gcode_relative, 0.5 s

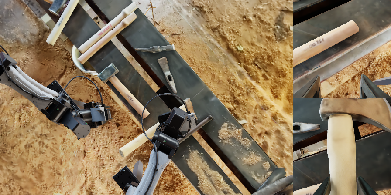R 318 -110 156, 35 17 -92, -31 -91 -28, 28. L 134 75 117, 66 -37 -65, -49 -87 0, 45. Camera 234 -55 1362, 5 6 -100, 77 -64 0

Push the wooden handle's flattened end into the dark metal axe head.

T1 G91 G1 X23.9 Y-0.8 Z-58.3 A-10.4 B-10.0 C14.4 S0.0
T2 G91 G1 X0.0 Y0.0 Z0.0 A0.0 B0.0 C0.0 S45.8
